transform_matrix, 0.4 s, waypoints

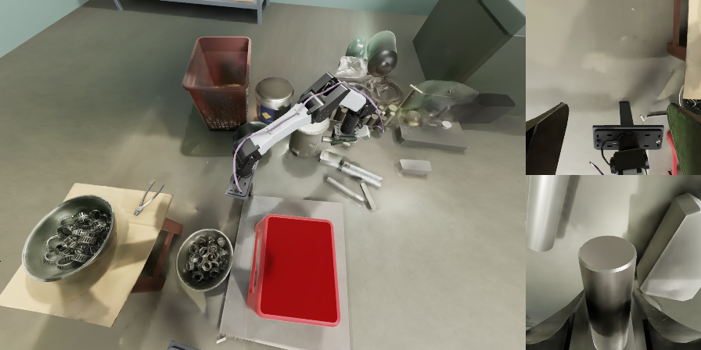R -361 -662 74, -10 -4 -99, -8 100 -4, 34. L 270 351 510, 46 -1 -89, 0 -100 1, 87. Camera -150 0 811, 11 -46 -88, -97 -24 0
right matrix: -0.992 -0.083 -0.097 -0.361 -0.079 0.996 -0.044 -0.662 0.100 -0.036 -0.994 0.074; gripper: 0.034
left matrix: 0.886 0.004 0.463 0.270 0.007 -1.000 -0.005 0.351 0.463 0.008 -0.886 0.510; gripper: 0.087

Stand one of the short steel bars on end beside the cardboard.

right matrix: -0.989 -0.085 -0.121 -0.368 -0.076 0.994 -0.072 -0.668 0.126 -0.062 -0.990 0.093; gripper: 0.018
left matrix: 0.886 0.003 0.463 0.270 0.007 -1.000 -0.006 0.351 0.463 0.008 -0.886 0.510
